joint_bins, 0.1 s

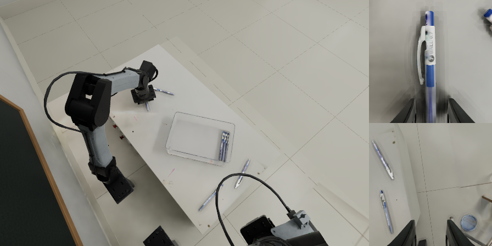R joints -23 73 88 -77 -5 -11, 259 -285 277, 45 -11 -89, -20 -98 2, 28. L joints 28 113 72 -39 -10 -39, 330 396 14, 8 23 -97, 93 -38 -2, 29. Camera 134 -118 809, 29 33 -90, 75 -67 0

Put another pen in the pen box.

128 128 128 128 128 128 74 128 128 128 128 128 128 71
